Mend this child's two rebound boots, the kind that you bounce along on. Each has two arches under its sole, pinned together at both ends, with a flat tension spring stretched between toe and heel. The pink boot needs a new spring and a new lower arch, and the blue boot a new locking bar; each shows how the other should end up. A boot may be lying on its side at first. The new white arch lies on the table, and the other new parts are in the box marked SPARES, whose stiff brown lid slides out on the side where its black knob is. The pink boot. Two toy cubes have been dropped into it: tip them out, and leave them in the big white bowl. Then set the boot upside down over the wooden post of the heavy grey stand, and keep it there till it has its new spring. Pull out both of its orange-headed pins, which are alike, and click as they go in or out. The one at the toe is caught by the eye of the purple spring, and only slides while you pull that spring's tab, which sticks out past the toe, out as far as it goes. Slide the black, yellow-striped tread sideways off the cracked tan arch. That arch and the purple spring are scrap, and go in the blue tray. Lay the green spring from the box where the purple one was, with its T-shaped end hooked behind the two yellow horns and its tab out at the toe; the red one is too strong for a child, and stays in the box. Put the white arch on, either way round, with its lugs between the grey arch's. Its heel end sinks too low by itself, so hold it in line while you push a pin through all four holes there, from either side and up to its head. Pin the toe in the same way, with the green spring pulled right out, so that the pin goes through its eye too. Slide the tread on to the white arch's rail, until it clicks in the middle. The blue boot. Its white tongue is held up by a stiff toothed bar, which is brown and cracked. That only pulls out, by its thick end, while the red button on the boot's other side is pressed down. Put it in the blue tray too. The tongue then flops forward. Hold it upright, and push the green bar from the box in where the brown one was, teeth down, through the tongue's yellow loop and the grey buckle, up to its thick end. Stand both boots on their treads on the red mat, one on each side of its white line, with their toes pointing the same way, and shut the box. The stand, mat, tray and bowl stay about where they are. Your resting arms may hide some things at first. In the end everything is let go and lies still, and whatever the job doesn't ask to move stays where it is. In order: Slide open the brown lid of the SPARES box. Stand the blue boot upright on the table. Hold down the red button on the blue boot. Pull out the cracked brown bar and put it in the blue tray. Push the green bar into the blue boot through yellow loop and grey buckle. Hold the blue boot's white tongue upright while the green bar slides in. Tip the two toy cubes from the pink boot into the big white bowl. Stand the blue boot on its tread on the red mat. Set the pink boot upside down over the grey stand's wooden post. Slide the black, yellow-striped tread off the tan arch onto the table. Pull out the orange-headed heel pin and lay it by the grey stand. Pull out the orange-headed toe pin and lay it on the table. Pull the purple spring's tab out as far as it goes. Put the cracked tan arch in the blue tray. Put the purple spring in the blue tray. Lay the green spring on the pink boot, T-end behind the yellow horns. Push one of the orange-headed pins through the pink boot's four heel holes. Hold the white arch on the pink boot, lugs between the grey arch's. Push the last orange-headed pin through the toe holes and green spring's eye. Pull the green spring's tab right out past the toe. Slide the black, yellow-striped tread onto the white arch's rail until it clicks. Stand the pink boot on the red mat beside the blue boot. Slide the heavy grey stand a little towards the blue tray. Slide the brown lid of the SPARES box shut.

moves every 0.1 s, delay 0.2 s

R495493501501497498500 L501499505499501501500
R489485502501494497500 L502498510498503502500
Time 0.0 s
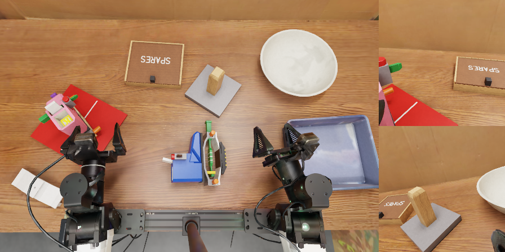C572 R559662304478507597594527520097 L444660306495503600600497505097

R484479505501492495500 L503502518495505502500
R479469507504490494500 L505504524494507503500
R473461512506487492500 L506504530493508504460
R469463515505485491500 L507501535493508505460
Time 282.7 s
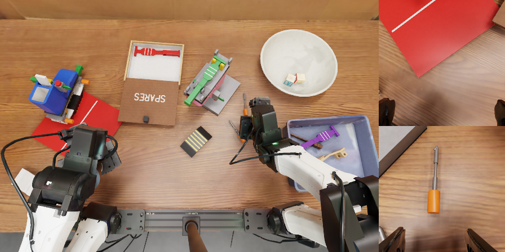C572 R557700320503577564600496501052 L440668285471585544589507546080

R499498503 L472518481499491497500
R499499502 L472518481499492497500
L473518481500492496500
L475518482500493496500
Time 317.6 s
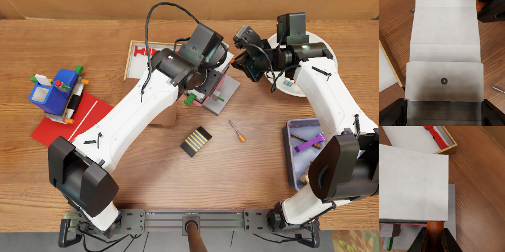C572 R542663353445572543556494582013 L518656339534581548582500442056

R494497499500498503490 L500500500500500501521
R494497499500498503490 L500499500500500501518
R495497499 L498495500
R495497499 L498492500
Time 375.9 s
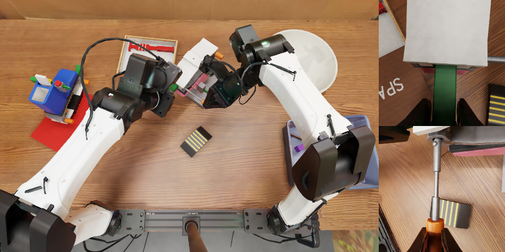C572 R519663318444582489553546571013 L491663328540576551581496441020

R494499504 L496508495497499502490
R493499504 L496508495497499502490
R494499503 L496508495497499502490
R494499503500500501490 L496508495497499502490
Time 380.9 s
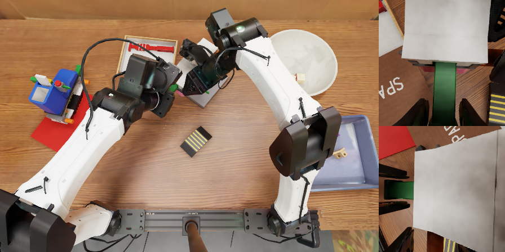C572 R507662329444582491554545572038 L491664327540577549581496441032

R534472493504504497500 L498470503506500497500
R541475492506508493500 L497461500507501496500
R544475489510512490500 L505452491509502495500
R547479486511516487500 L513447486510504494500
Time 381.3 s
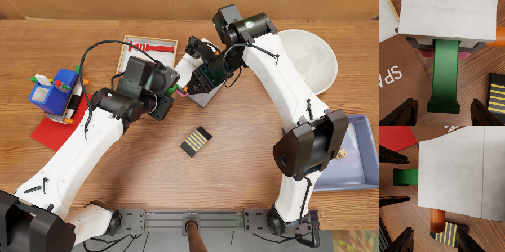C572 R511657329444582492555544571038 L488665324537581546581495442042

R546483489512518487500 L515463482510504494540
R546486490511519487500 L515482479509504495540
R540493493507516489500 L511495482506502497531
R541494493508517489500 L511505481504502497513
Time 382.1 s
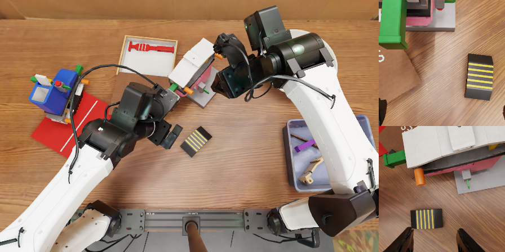C572 R527643324458586527576517563038 L490664308543577547577496437094

R545488489512523492500 L512516484506502496500
R540490492512522493500 L512517485506501496500
R536489495512520495500 L512517487506501495500
R530497497507516495500 L511518487506501496500
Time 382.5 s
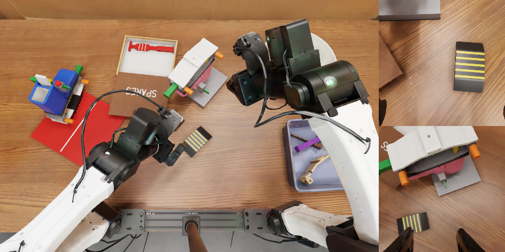C572 R535634321467581549586505550038 L493674300546575548575497434094

R523506496502511495500 L511519488506501496500
R518512497499508495500 L509522488505501497500
R516514496498506495500 L506525489503500498500
R515512496498505495500 L505518493
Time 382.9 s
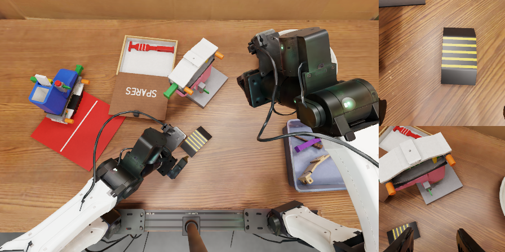C572 R539629321473576560591500540038 L495684293549573548572497431094

R514512496498504495500 L506516494503500498500
R512509497499504496500 L507516495503501498500
R509505497499503498500 L507517495502502499500
R506502498 L511506503503502498500
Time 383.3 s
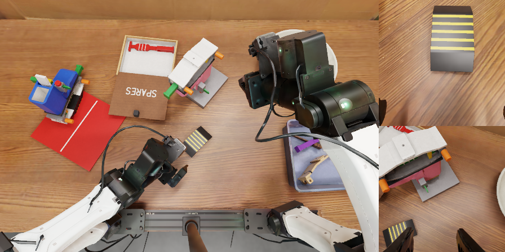C572 R541632320477577559592498538038 L494694288549572548571498430094

R503500498 L516494510505501496500
R502501499 L518487514506501495500
R501502499 L518486513505501495500
L517485513505501495500
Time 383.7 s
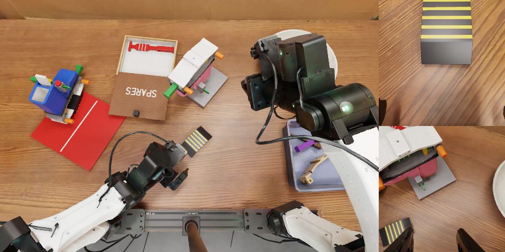C572 R542632320479577560593497537038 L496699287550572548570499429094

L517485515506500494500
L517485518506500494500
L516487518505499495500
L515488516505499495500
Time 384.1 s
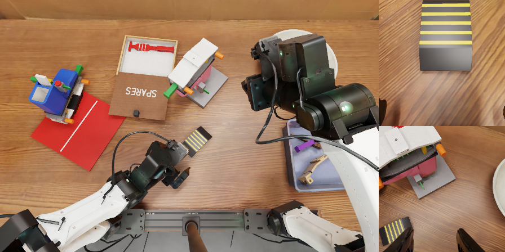C572 R543633319479578559593497536038 L497700288551571549570499429094

L515484516505500495500
L514483514505500495500
L514483513505500495500
L514483513505500495500
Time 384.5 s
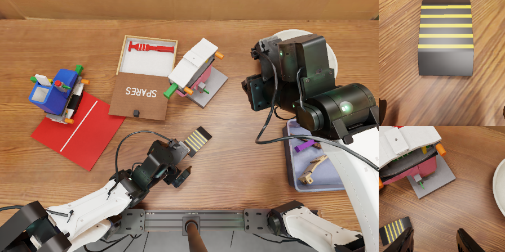C572 R543633319479578559593497536038 L498701289551571549570499429094

L513483513505500495500
L512484512504500496500
L509488509503500497500
L505494504
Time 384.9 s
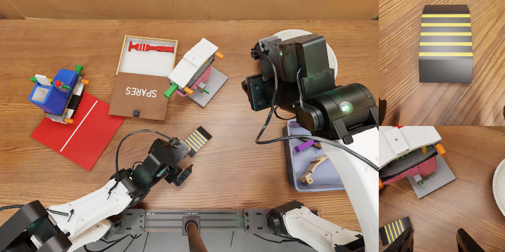C572 R543633319479578559593497536038 L499699291552569550570499429094

L502498501
hold
hold
L504502501500501500500
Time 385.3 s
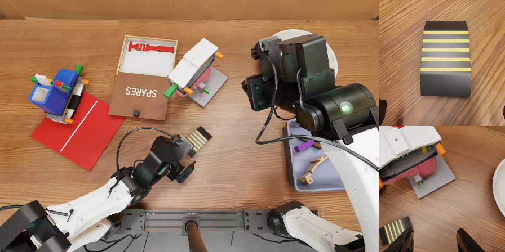C572 R543632319479578559593497536038 L501697293554567552570498429094

L509505500
L511508503500502500500
L512510505
L508511508
L505510507500500501500
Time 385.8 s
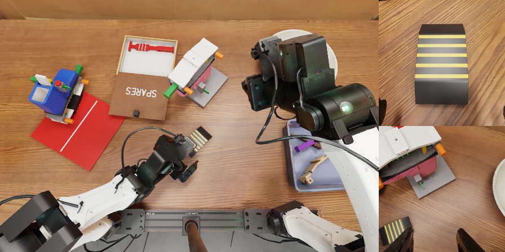C572 R543632319479578559593497536038 L504698294554566552570498428094

L502509506
L501507506500499500500
L501506505
L501505505
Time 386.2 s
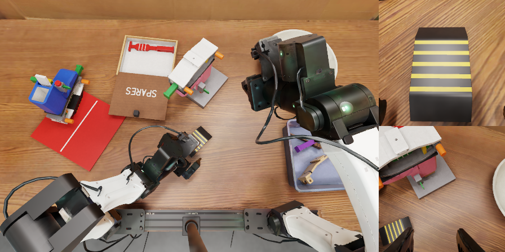C572 R543632319479578559593497536038 L506701296555566552570498428094

L502505506
L503504506
L501503504
L499502502
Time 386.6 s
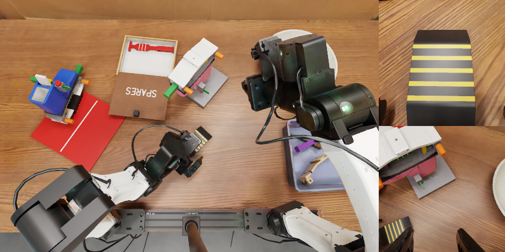C572 R543632319479578559593497536038 L507703298554566552570498429094

L498501501
L498501501
L498501501
L498501501
hold
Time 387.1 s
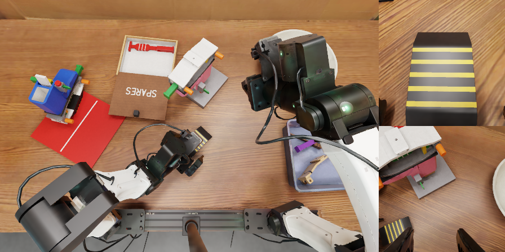C572 R543632319479578559593497536038 L508703299554566552570498429094

hold
hold
L500501499501500500460
L500501499501500500460
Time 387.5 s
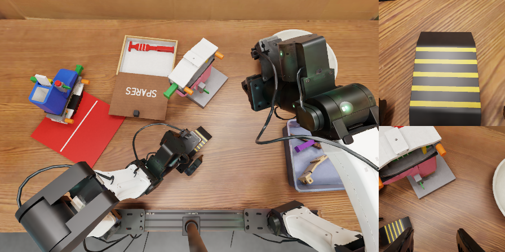C572 R543632319479578559593497536038 L507703299554566552571498429094

L499502498500500501460
L499503497499500501460
L499502497500500501460
L499502497500500501460
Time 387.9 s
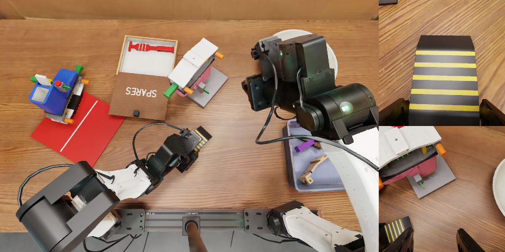C572 R543632319479578559593497536038 L508703299555565553571498429056

L498502498500500501460
L497502499
L497502499
L498502498
L498502498
L497502499
L497502499
L498502499
L498502498
L498502499
L498502499
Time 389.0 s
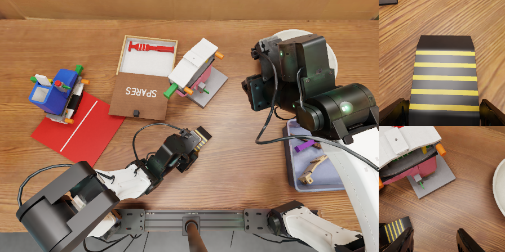C572 R543632319479578559593497536038 L508703300554565553571498429056

L498502499
L498502499
L498502499
L498502499
L498502499
L499502499
L499502499
L498502499
L499502499
L499502499
R502503497 L502493498500501499490
R504505493 L506485497501502498490
R506509488 L507475497502502498490
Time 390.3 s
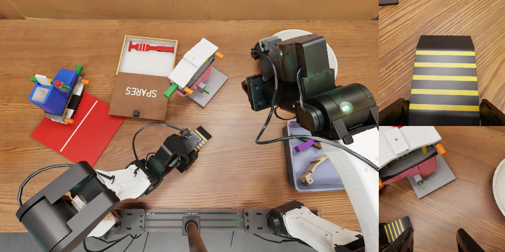C572 R543633319479578559593497536038 L508703299554565553571499430056

R507510486 L510466499502502496490
R509513483 L513454508503502494490
R510515481502500499500 L516442518505502492490
R509515480 L523431527507501490490
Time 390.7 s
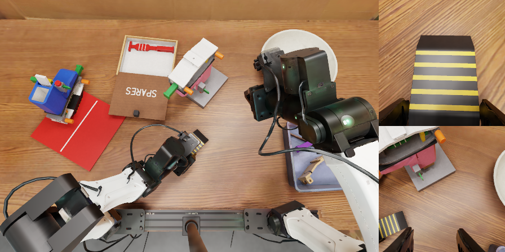C572 R545637313480578559593497535038 L504701295550571550571501429056

R505508489 L526438526508502488490
R505508490 L526438526508501488490
R504508492 L521446520505501489490
R503506495 L522437524506500489490
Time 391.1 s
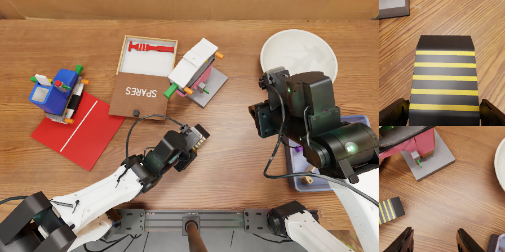C572 R548641307480578559594497535038 L505692299550570551570502429056

L524429529507500488490
R499500503 L524428529507500488490
R499500503 L524429531506500489490
R499500503 L524431532504499490490
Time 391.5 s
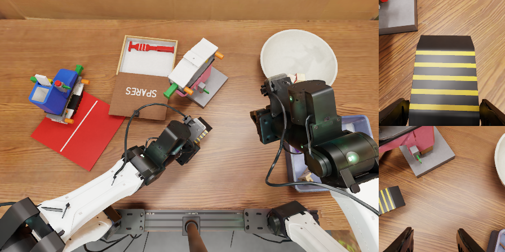C572 R549643305480578559594497535038 L507683303548571552571503430056

R499501503 L523442527504500490490
R500501502 L521445528505499491490
L517446528504498493490
L517446528505498492490
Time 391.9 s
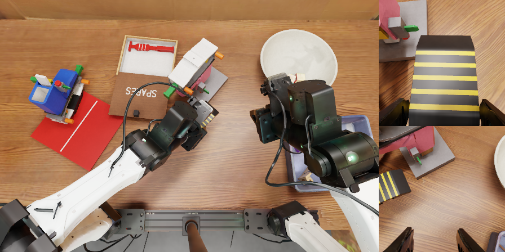C572 R549642305480577560593497535038 L511671310548570554573503432056

L519442532506498491490
L519443533505498492490
L517451527505498492490
L516451528505497491490
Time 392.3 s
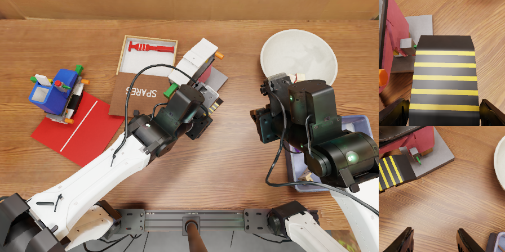C572 R549642305480577560593496536038 L514662316546570554574503433056

L516451529504496491490
L519452536504496490490
L519457536505496490490
L515465527504497491490
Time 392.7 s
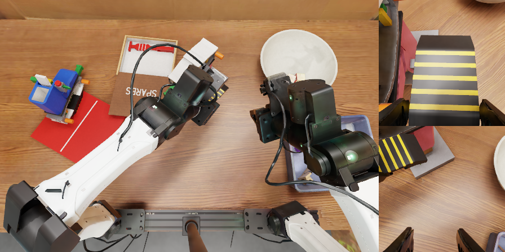C572 R549643306480578560593496536038 L517655324545570556576504435056

L509477517503499492490
L505483510502500492490
L504486509502501492490
L505489507501502493490
